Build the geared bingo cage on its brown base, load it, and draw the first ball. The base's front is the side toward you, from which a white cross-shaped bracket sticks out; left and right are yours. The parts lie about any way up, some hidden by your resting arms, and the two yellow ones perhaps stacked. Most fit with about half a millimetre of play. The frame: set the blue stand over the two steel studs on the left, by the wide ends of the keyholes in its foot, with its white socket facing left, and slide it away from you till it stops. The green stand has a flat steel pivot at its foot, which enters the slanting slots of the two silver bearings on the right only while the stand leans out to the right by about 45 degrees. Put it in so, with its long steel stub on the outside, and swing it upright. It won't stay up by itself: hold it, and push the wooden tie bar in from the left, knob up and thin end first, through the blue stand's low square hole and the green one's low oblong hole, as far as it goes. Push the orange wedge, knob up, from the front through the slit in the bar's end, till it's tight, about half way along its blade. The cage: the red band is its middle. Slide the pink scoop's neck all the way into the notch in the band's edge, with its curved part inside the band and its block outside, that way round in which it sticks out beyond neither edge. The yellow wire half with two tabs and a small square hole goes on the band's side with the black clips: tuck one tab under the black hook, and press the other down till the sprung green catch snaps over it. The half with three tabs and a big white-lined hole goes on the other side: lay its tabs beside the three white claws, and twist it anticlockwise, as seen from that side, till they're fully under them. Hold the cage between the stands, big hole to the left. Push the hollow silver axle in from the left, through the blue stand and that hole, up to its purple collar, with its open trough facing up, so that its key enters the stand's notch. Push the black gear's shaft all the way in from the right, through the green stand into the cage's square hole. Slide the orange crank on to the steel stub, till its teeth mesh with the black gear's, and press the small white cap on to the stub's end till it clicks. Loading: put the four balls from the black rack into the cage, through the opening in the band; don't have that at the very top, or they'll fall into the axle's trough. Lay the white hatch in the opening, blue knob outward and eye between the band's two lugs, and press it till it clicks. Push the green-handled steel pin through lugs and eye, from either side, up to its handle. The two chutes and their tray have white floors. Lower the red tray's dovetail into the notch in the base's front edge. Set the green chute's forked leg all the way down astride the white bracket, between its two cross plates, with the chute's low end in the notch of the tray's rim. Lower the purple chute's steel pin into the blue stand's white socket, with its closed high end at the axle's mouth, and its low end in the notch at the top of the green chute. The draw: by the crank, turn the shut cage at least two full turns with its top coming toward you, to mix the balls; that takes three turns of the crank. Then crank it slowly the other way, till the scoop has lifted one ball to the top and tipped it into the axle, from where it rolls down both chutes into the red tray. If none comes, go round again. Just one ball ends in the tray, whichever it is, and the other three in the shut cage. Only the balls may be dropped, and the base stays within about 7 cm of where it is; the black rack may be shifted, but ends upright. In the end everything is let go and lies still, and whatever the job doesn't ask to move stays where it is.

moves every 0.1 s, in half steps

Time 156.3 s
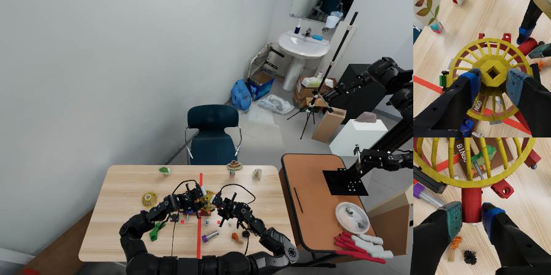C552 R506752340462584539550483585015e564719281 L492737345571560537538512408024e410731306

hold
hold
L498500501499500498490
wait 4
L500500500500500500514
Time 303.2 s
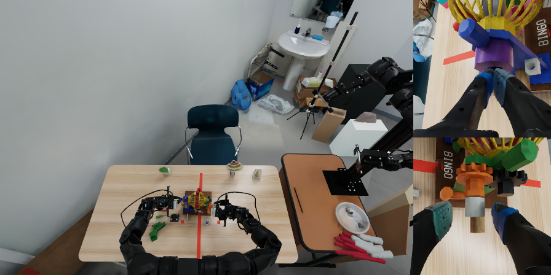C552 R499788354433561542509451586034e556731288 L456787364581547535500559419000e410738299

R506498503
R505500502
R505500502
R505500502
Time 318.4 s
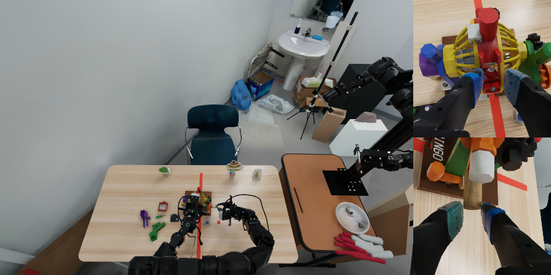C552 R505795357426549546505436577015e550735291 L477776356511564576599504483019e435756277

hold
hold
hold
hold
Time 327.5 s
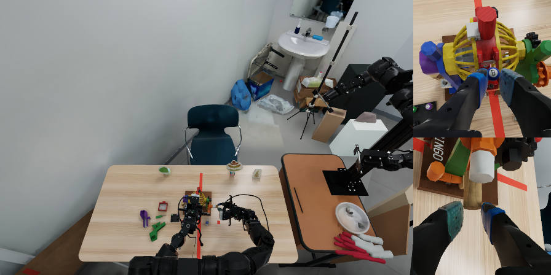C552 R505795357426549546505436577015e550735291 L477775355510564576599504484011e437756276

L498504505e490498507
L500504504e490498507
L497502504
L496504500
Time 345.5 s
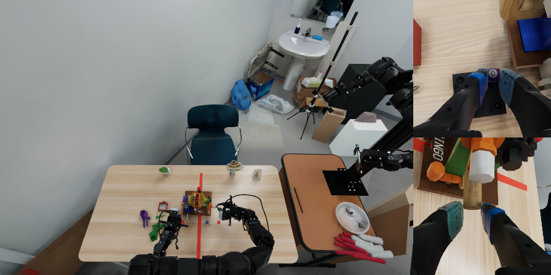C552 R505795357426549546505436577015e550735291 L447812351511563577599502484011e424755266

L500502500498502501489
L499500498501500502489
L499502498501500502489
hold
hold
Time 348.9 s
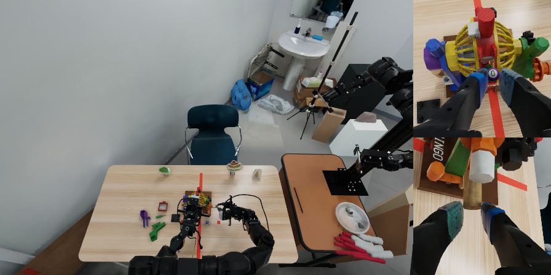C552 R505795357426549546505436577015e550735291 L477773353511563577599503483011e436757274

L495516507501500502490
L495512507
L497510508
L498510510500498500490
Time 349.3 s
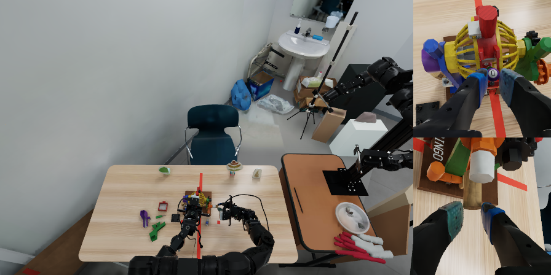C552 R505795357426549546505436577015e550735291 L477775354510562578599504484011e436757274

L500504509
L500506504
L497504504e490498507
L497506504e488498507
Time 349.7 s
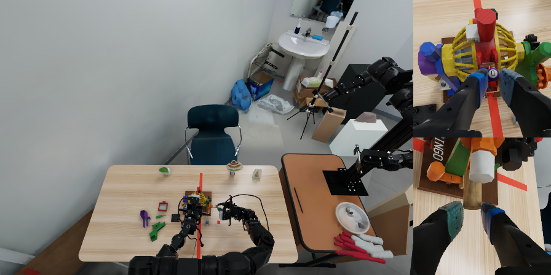C552 R505795357426549546505436577015e550735291 L478775355510562578599503484011e437757275

L497504504
L496506500
L496504500
L496502500
L496502500
L496504500
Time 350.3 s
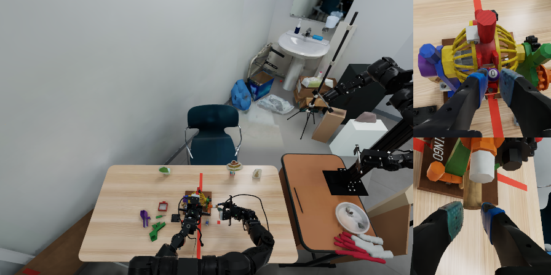C552 R505795357426549546505436577015e550735291 L478775356510562578599503484011e436756276

hold
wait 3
L497500499
L495500498
L496500497
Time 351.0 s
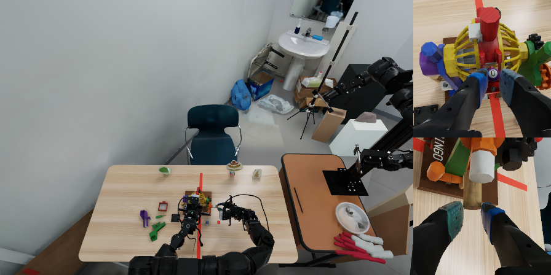C552 R505795357426549546505436577015e550735291 L477776356510562578599504484011e436756275

L499502498501500497490
hold
hold
hold
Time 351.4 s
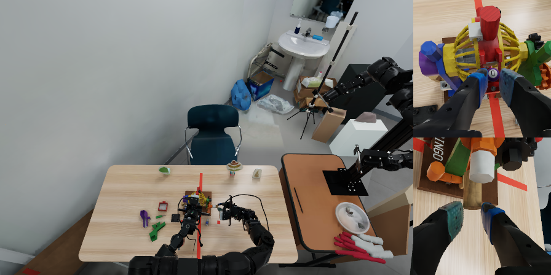C552 R505795357426549546505436577015e550735291 L477776355510562578599503484011e435756275

hold
L499500498500500500514
L499500498500502500507
hold
hold
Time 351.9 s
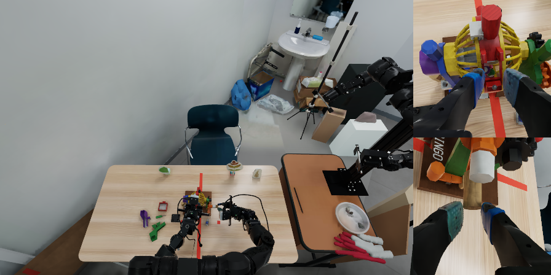C552 R505795357426549546505436577015e550735291 L477776355511562578599503484018e435757275

hold
hold
hold
hold
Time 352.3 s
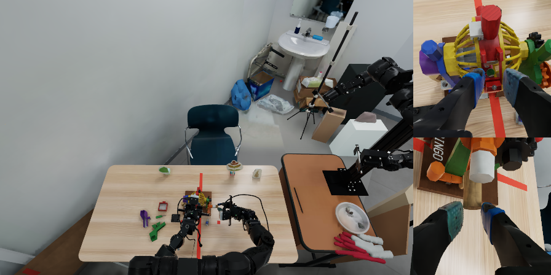C552 R505795357426549546505436577015e550735291 L477776355511562578599503484018e435757275

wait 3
L501482484498500501500
L500462466
L514492459490502503512
L527536456481502503512
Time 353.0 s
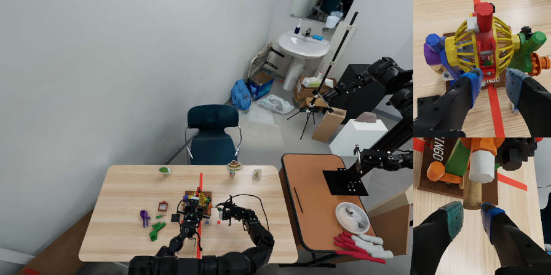C552 R505795357426549546505436577015e550735291 L477774350511565575598504483025e435757273

L529558456477502503507
L530560459479504502500
L528562463480504504500
L530564462478502505500
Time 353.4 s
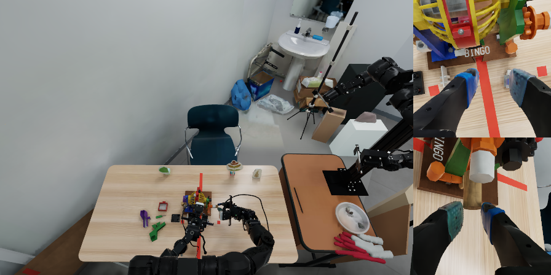C552 R505795357426549546505436577015e550735291 L482786342510576565598504480029e438757271

L531562461478502505500
L529558464480502504500
L523552467481502503500
L519540476487502500500
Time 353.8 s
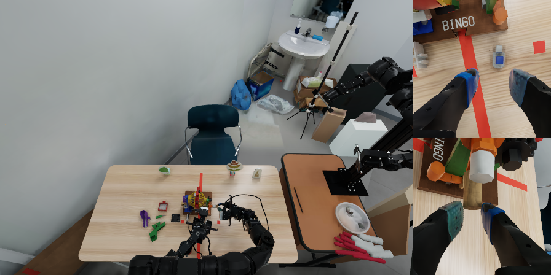C552 R505795357426549546505436577015e550735291 L487796336509583554598504478029e441757271

L516534487491502500500
L511530494
L507526501
L505520502
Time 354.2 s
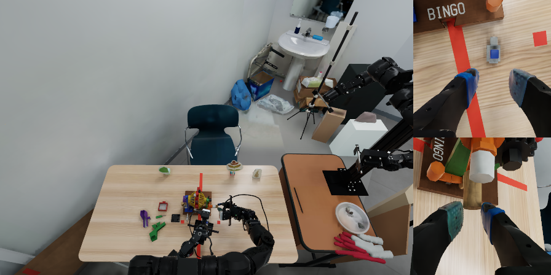C552 R505795357426549546505436577015e550735291 L488802335509585552597503477029e443757270

L505516502
L505514502498500501500
L505514502
L506510503
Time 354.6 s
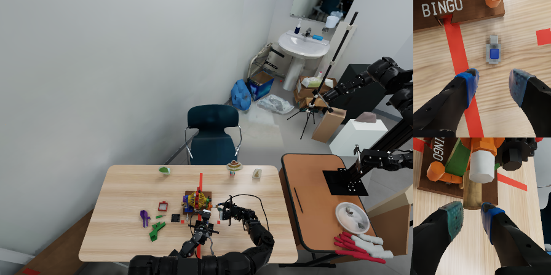C552 R505795357426549546505436577015e550735291 L489805335508585551597504477029e444757271

L506506503
L505504504497500499500e498500513
L504502503e496500514
hold
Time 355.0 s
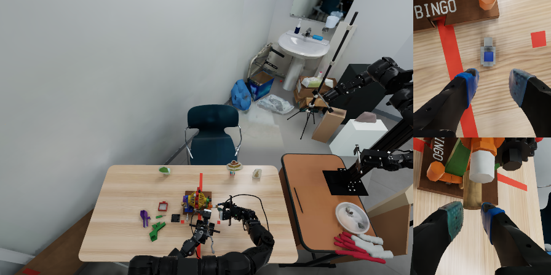C552 R505795357426549546505436577015e550735291 L490805335510586550597502477029e444756272

hold
hold
hold
hold
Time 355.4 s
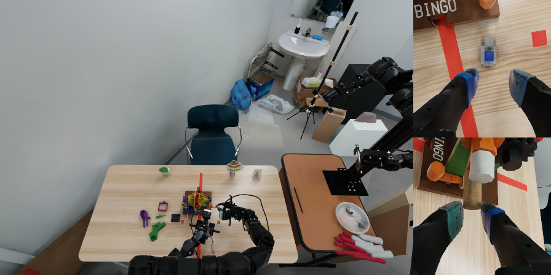C552 R505795357426549546505436577015e550735291 L490806335510586550597502477029e444756273

hold
L502514508500502500500
L503522514500504500500
L503524514
L503512510
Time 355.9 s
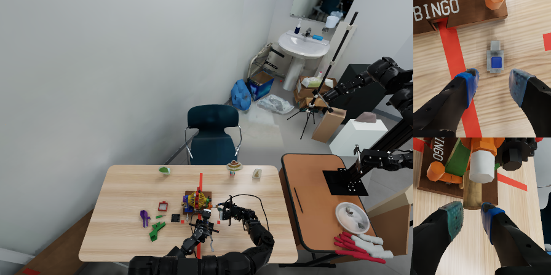C552 R505795357426549546505436577015e550735291 L489810337509586550597504476029e444756274

L508508507499502498500
L509508509501504497500
L506510511e496498518
L506510508e496498518
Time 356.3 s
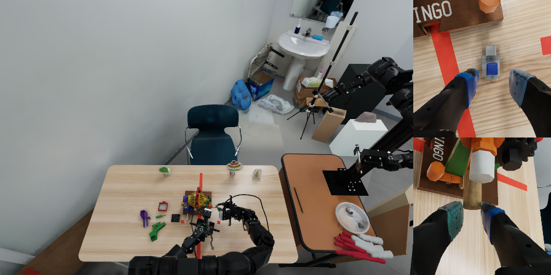C552 R505795357426549546505436577015e550735291 L491812339512586550597502474029e445756276

L506508511503504501500
L499512507
L502506504500502500470
L503502501499502498470
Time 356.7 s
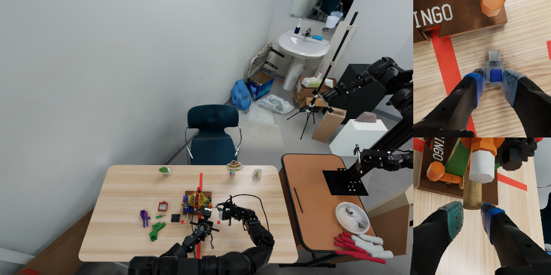C552 R505795357426549546505436577015e550735291 L490814340511586550596503473013e445755278

L504498500499502498484
L504498500499500498490
L505498502502500499490
L505496502502500499490
hold
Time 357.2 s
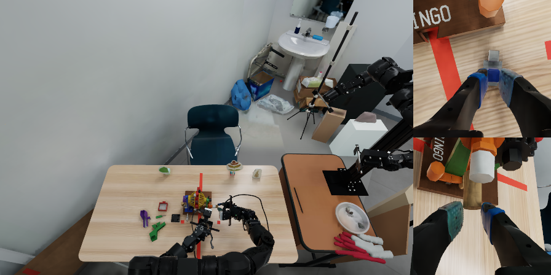C552 R505795357426549546505436577015e550735291 L491814340511586550596503473010e445755278

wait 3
R500498504499500503490
R500496509
R499492512
R499488514
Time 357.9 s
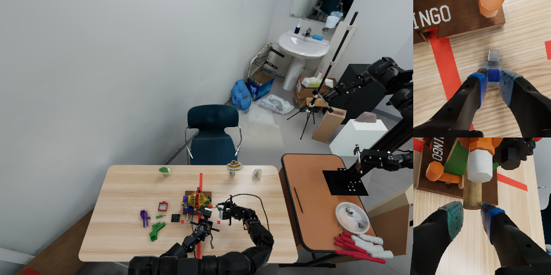C552 R505794357426549545506437577015e550736291 L491814340511586550596503473010e445755278

R499490512
R499494507
R497494504
R497496504
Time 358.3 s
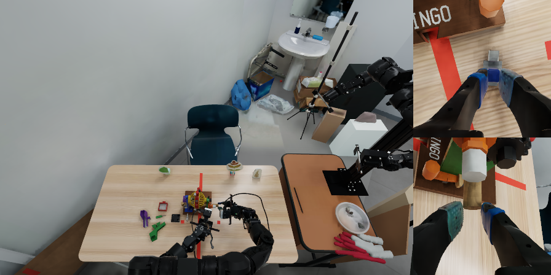C552 R506794358426549546506437577015e550735292 L491814340511586550596503473010e445755278

R497496504
R497496504
R497496504
R497496504
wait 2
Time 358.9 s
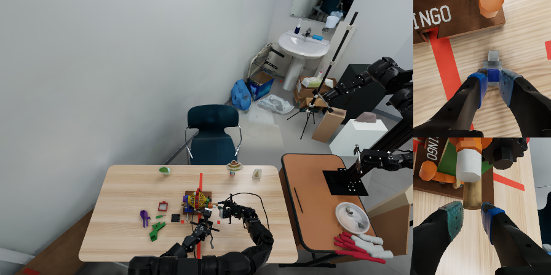C552 R505793359426549546506436577015e550735292 L491814340511586550596503473010e445755278

hold
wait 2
L500478500
L500454500
L496418509508496494490
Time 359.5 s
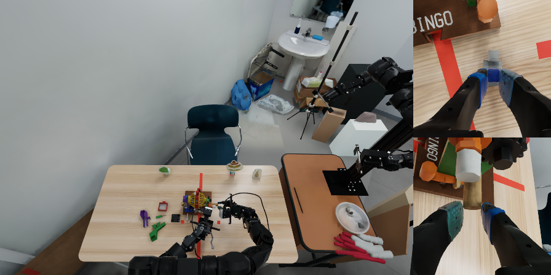C552 R505793359426549546506436577015e550735292 L491807340511586550596503474010e443756278

L486400512513492491490
L479390516519488488490
L480390513519486485490
L475392513521486484490
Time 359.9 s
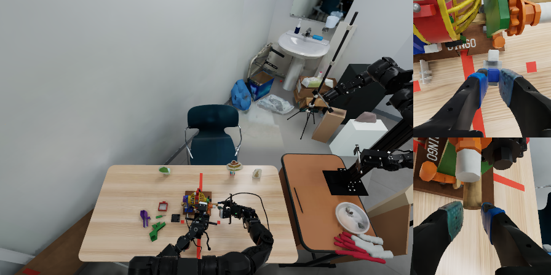C552 R505793359426549546506436577015e550735292 L486786343513578561598498482010e438756277

L475392513521486484490e502504474
L468402533528486492490e516502478
L466412547533484498490
L479450541525490505490
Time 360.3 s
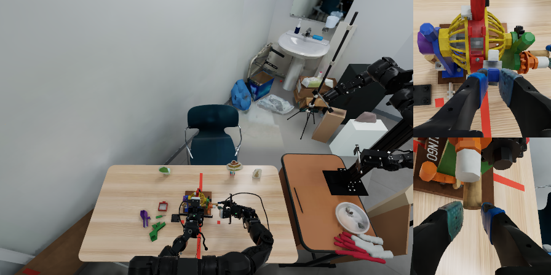C552 R505793359426549546506436577015e550735292 L479769349507565576600499492010e438757274

L490482528515496503490
L494500519508498503490e511500494
L493504517506498503490e513500491
L496504514504498503490
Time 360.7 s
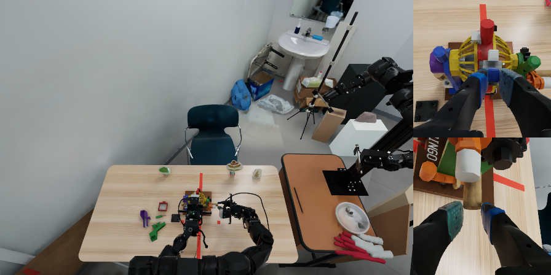C552 R505793359426549546506436577015e550735292 L478767354504559581600501494010e439757274

L495504512504498503490
L497502511505498502490
L498500510
L499502507
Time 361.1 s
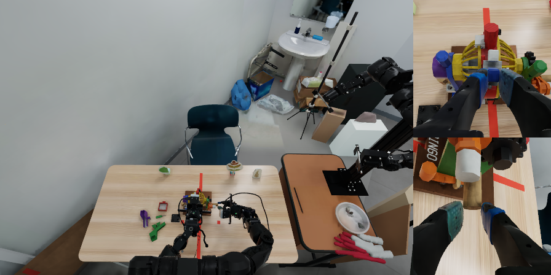C552 R505793359426549546506436577015e550735292 L477768355503557582600503495010e440757274

L500500504
L499500503503500501490
hold
hold
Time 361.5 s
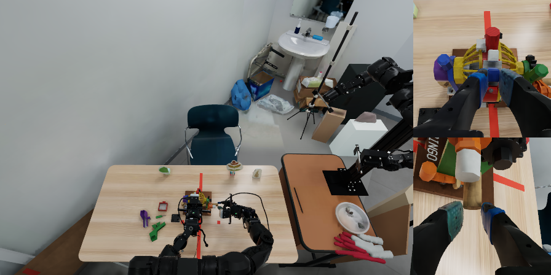C552 R505793359426549546506436577015e550735292 L477767356503556583600503495010e440757274

hold
hold
L503504496502498499490
L503508492503498496490
L503510489
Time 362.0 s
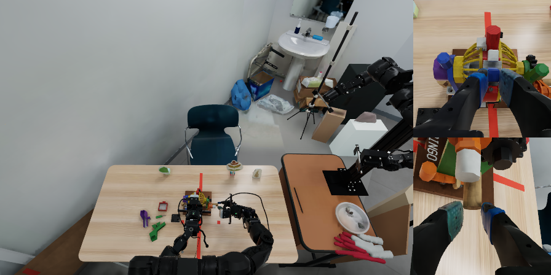C552 R505793359426549546506436577015e550735292 L477768355502554584600502496010e440757273

L502508490502498499490
L502504490505498497490
L502508490
L501508493e510500481
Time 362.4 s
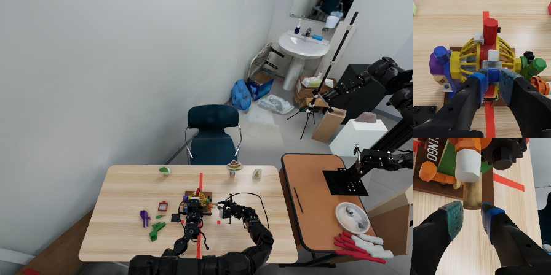C552 R505793359426549546506436577015e550735292 L477769354503553585600501496010e440757271

L498504496e512500485
L498504496
hold
hold
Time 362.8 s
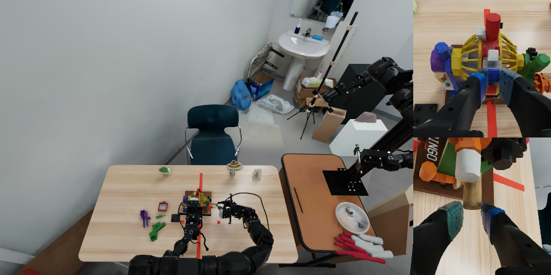C552 R505793359426549546506436577015e550735292 L477770353502553585600501497010e440757269

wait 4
L500498504502498499490
L499498507504498498490
L499502507
L499506507
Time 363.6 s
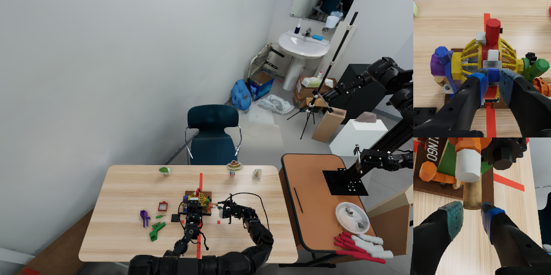C552 R505793359426549546506436577015e550735292 L477770354502551586600500497010e441757269

L500508504
L500506504
L500504504
L499502503
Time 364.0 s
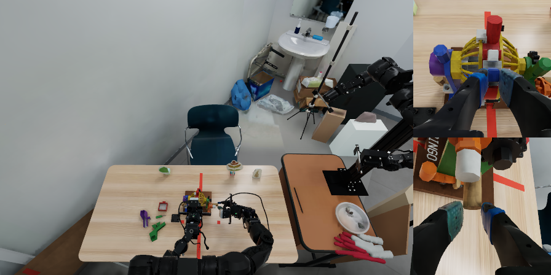C552 R505793359426549546506436577015e550735292 L477771355502552586600501497010e441757269

hold
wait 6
L501504502
L501506502497500499490
L501506502
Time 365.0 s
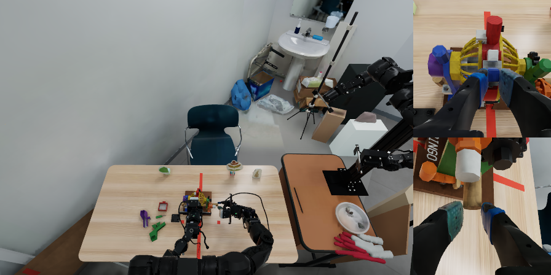C552 R505793359426549546506436577015e550735292 L477772356502552586600500498010e441757269

L499504503
L501508502
L499508503
L502508504
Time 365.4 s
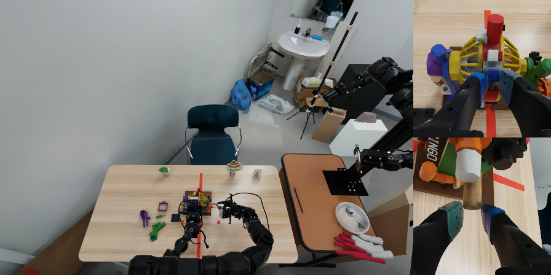C552 R505793359426549546506436577015e550735292 L477773356502552585600500498010e441757270

L500508504
L499510503
L501510502
L501508502
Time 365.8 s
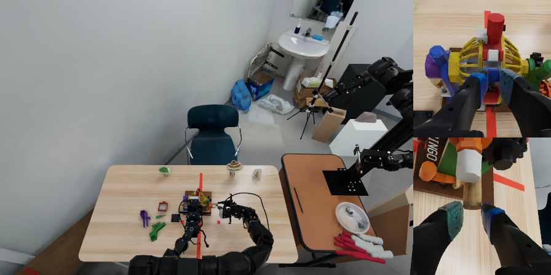C552 R505793359426549546506436577015e550735292 L477774357502551586600500498010e441757270

L500506500
L499506498
L501506497
L500500500500500500490
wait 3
L500500500500500500520
L500500500500500500520
